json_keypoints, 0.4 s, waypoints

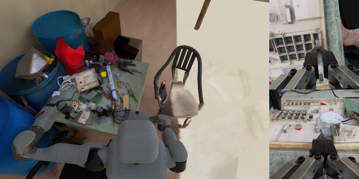R 419 415 23, 24 91 -33, 97 -25 0, 0. L 345 547 28, 0 0 -100, -94 34 0, 5. Camera -97 -3 1207, 53 2 -85, 1 -100 -1
{"right": {"points": [390.5, 305.2, 62.1, 409.6, 417.4, 22.8, 429.0, 412.3, 22.8]}, "left": {"points": [345.7, 547.0, 147.8, 333.5, 551.3, 27.9, 357.3, 542.6, 27.8]}}

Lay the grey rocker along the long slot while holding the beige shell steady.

{"right": {"points": [390.5, 303.4, 53.8, 409.6, 415.0, 12.9, 428.9, 409.9, 12.8]}, "left": {"points": [345.8, 546.9, 145.9, 336.1, 550.3, 25.9, 355.0, 543.8, 25.9]}}
